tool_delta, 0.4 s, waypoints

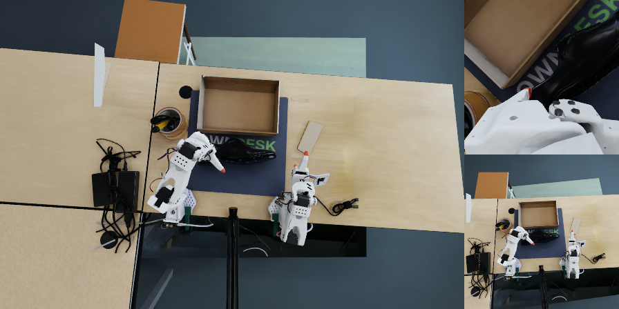R 238 624 47, 19 71 68, -1 69 -72, 115. L -62 563 107, 17 94 30, 62 14 -77, 115. Camera 681, 2 99 13, 100 -2 0

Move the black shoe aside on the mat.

L514517539488488564500
